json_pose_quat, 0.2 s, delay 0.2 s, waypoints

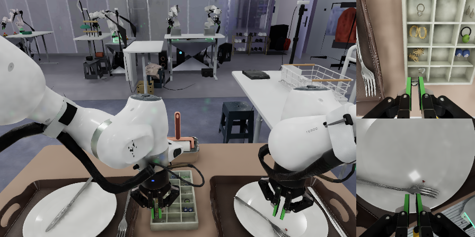R 346 -267 74, 0 0 -100, -60 -80 0, 15. L 364 66 54, -1 0 -100, 4 -100 0, 15. Camera -99 -4 572, 90 1 -44, 1 -100 -1
{"right": {"position": [0.346, -0.267, 0.074], "rotation": [0.000, -0.948, 0.318, 0.003], "gripper": 0.015}, "left": {"position": [0.364, 0.066, 0.054], "rotation": [0.002, -1.000, -0.018, 0.004], "gripper": 0.015}}

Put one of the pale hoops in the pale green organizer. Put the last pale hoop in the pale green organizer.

{"right": {"position": [0.344, -0.299, 0.056], "rotation": [0.003, -0.920, 0.392, 0.000]}, "left": {"position": [0.364, 0.066, 0.040], "rotation": [0.001, -1.000, -0.016, 0.001], "gripper": 0.003}}
